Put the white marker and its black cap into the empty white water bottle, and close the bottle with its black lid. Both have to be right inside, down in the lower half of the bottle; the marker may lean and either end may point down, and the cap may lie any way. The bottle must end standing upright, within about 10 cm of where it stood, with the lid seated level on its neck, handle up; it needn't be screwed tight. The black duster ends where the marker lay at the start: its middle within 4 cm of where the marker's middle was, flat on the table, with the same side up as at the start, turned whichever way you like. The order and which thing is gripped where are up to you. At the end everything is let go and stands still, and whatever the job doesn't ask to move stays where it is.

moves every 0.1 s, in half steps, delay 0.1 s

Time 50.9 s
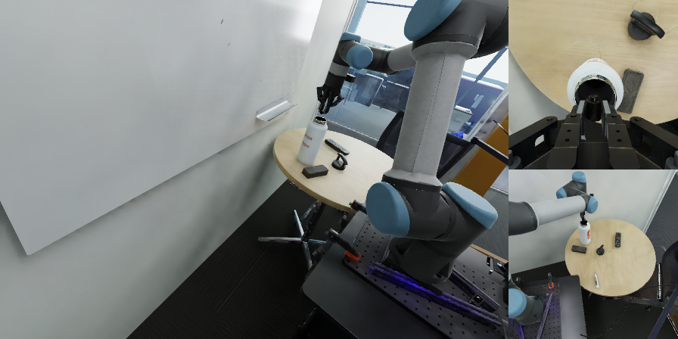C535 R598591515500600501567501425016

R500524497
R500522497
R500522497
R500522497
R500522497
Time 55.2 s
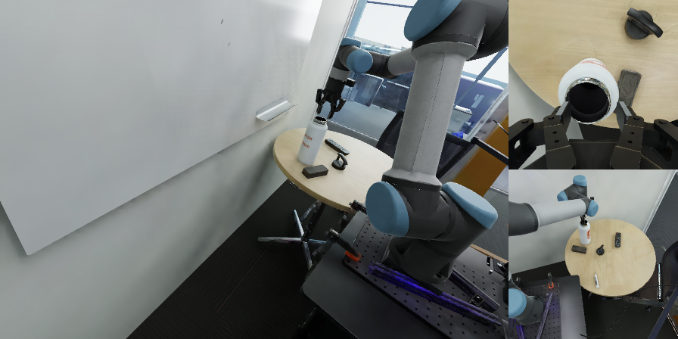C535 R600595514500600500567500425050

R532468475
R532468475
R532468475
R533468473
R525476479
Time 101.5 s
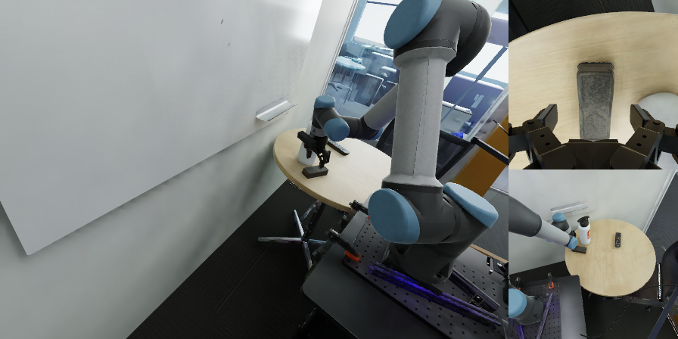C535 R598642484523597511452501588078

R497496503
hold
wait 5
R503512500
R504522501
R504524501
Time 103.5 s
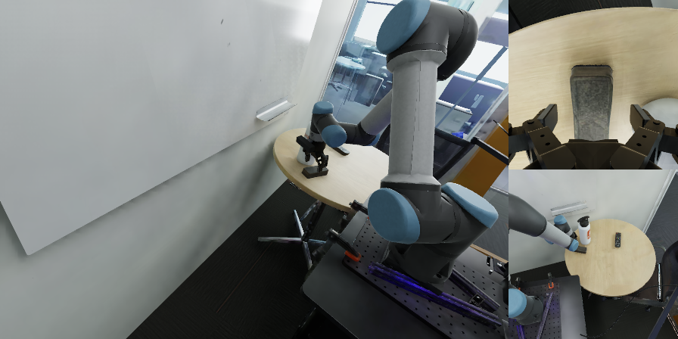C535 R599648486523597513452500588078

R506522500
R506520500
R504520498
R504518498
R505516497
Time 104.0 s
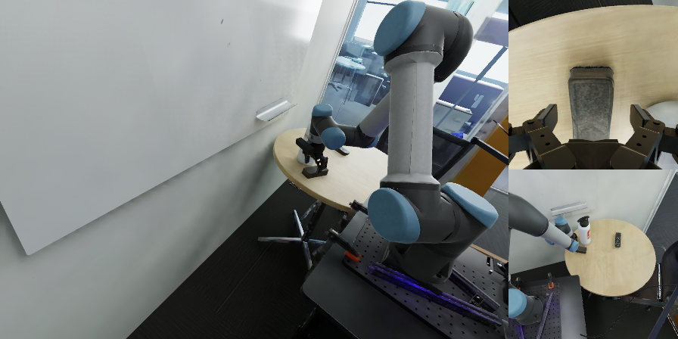C535 R599650486523597513452500588078

R505516497
R505514497
R505514497
R505514497
R505516497
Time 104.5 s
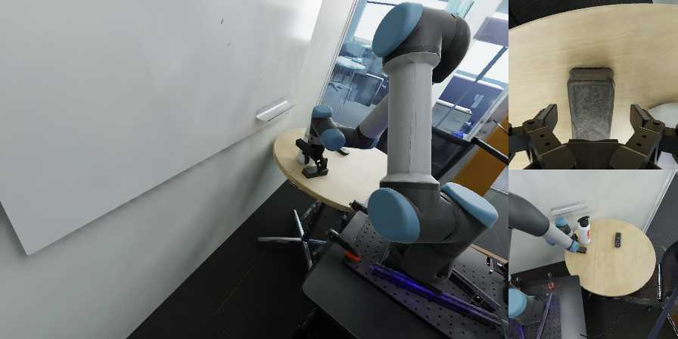C535 R600652486523597513452500588078

R504516498
R504516498
R504516498
R504514498
R504514498
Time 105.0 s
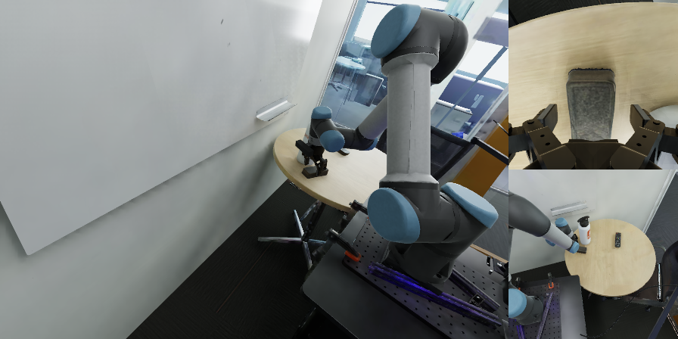C535 R600653486523597513452500588078

R504512498
R503510497
R503508497
R503508497
R503506497
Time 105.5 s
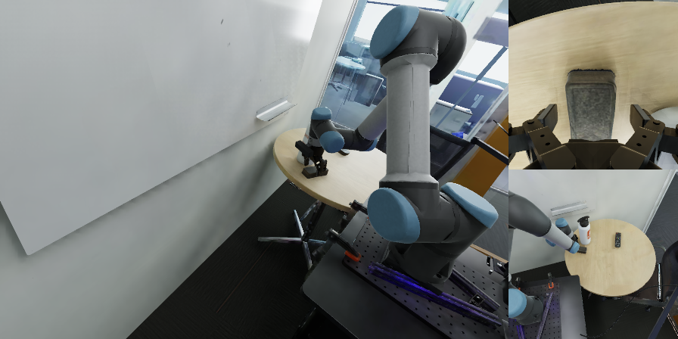C535 R600654486523597513452500588078

R503506497
R501504498
hold
hold
hold
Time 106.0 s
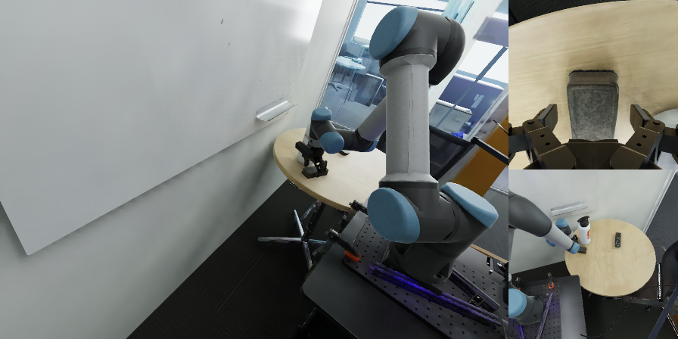C535 R600655486523597512452500588078

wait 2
R500498500500500500460
R500498500500500500460
R500498500500500500460
hold
R500498500500500500460
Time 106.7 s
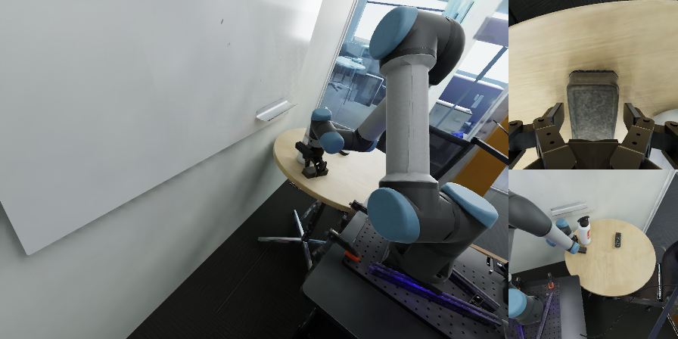C535 R600655486523597512452500588048

R500498500500500500460
R500498500500500500460
R500498500500500500460
R500498500500500500460
hold
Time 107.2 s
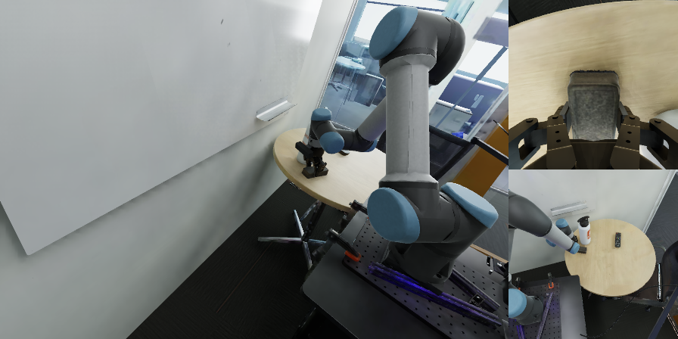C535 R600654486523597512452500588044

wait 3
R501492493
R501484483
R501476474
R500470469
R501468464
R501468464
R499476473
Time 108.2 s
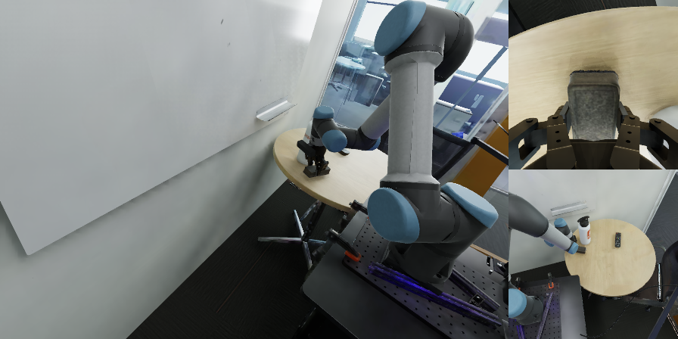C535 R601651483523597512452500588044

R500484482
R499492489
R498496493
R498500496
hold
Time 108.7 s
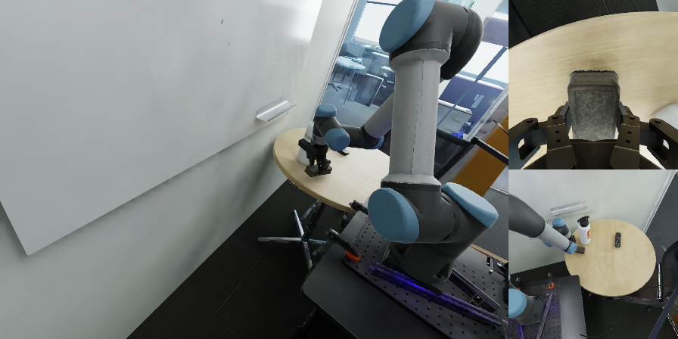C535 R601648480523597512452500588044

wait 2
R508502499500504500490
R531500503502518501490
R567500504500536503490
R608500505500560503490
R649500503499584504490
R684500498499606504490
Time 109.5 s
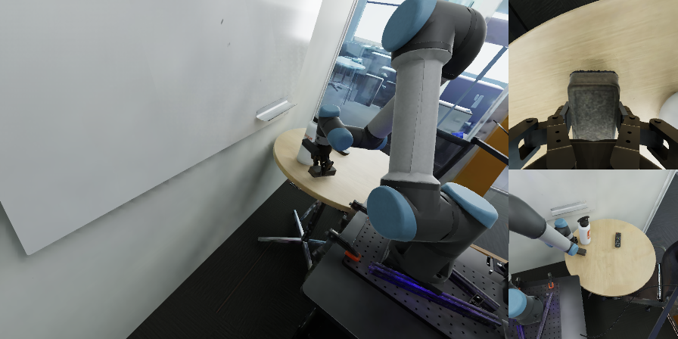C535 R609648480524597508468500595044

R712498487499622504490
R728498474500634503490
R735496460499642502490
R732494447498642499490
R721494435498640499490
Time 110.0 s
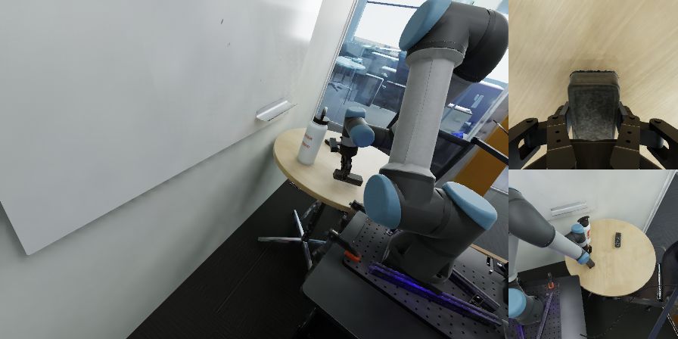C535 R641648477522597492533500594044

R701492431498630496490
R673492431498616496490
R642494436498596496490
R604496451497572497490
R568496466498546499490
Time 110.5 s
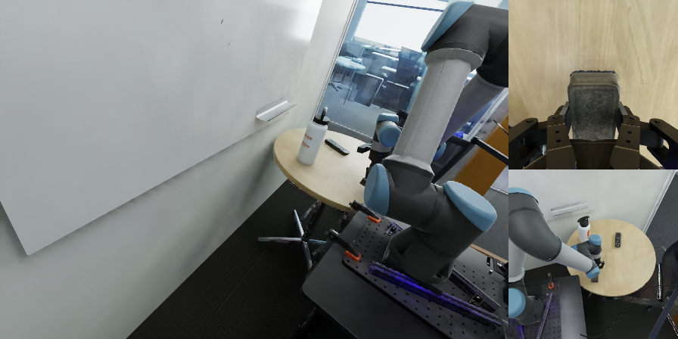C535 R666647468515597480579500561044

R540498481498528499490
R521498491500514500490
R511498496500506500490
R507498501
R506498500
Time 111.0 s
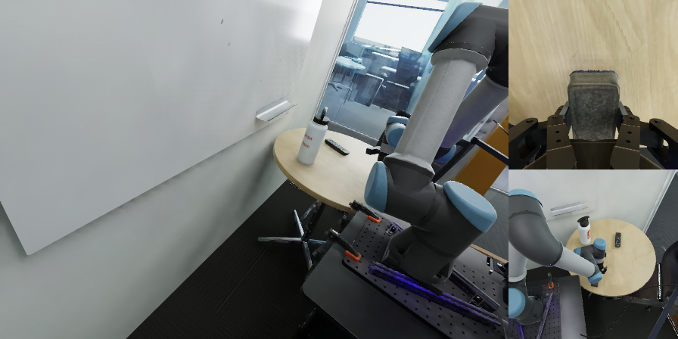C535 R672647465512597477587500548044

R504500501
hold
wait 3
R500506503
R499512502
R499516502
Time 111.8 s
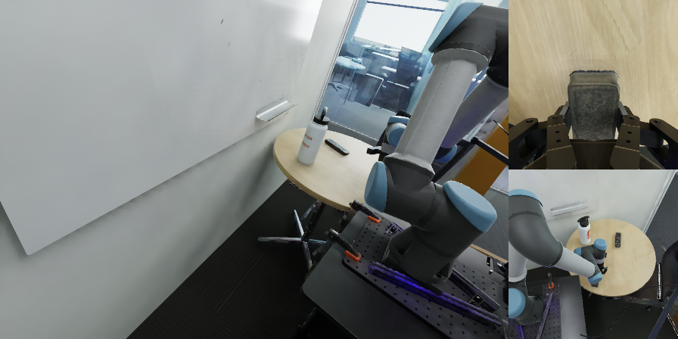C535 R673647465512597477588500548044

R498520499
R498520499
R498520499
R497520497
R497520497
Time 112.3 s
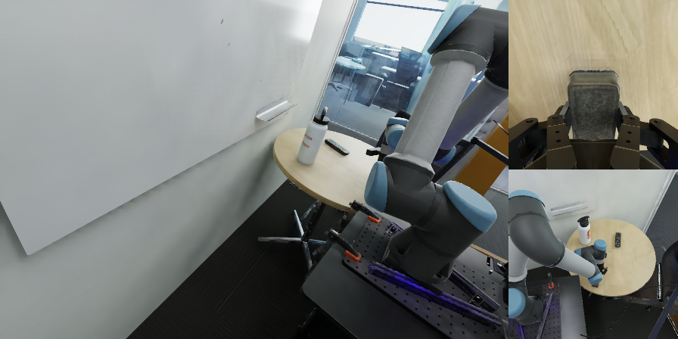C535 R673649465512597478588500548044

R497518497
R497518497
R497516497
R497514497
R497514497
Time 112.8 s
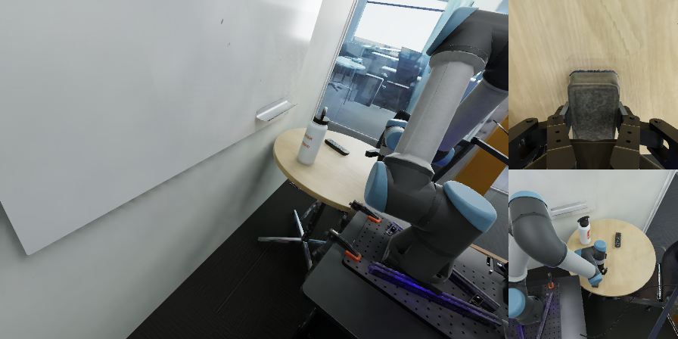C535 R673651465512597478588500548044

R497514497
R497514497
R497514497
R497514497
R497514497
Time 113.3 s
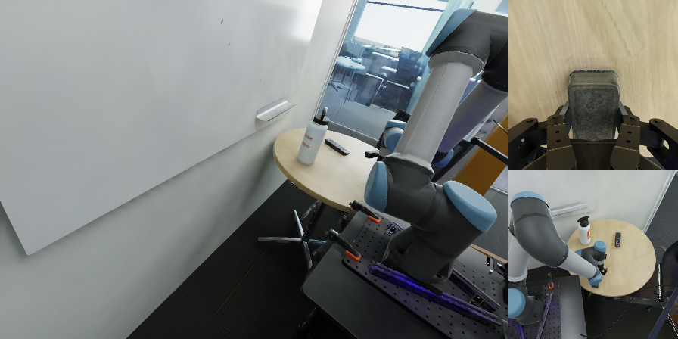C535 R673652465512597478588500548044

R497514497
R497514497
R497512497
R497510497
R497508497
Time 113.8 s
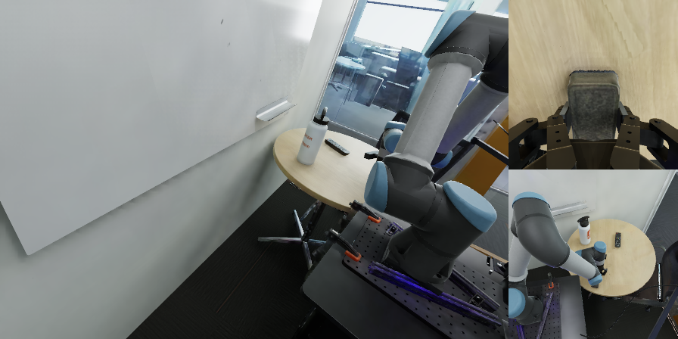C535 R673654465512597478588500548044

R497508497
R497506497
R498504499
hold
hold
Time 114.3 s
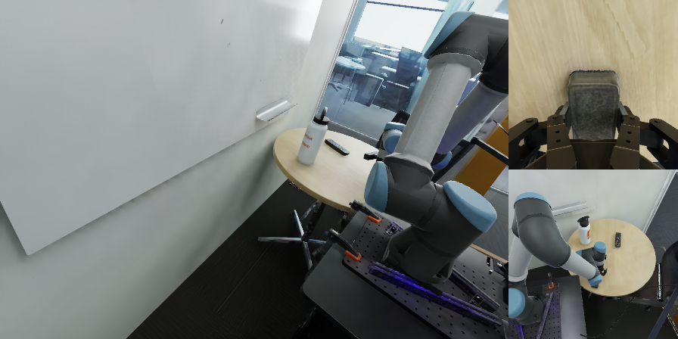C535 R673654465512597477588500548044

hold
R499498502500500500540
R500498500500500500540
R500498500500500500540
R500498500500500500540
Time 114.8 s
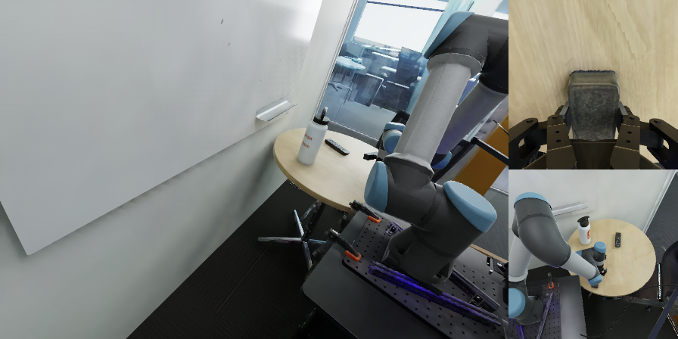C535 R673655465512597477588500548046

R500486500500500500537
R500474500500500500521
R500462500500500500506
R502454501
R502450501
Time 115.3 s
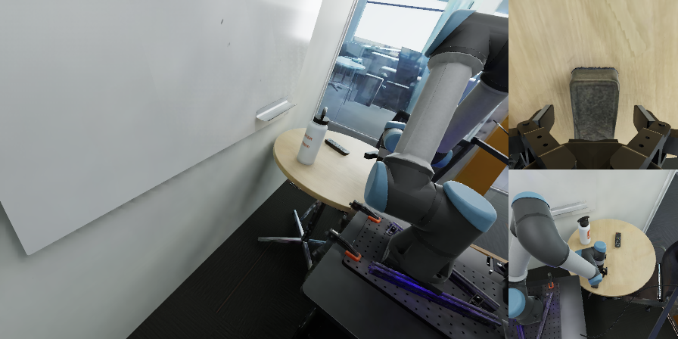C535 R673652465512597477588501548084

R500448503
R500448503
R500448503
R502446501
R502446501
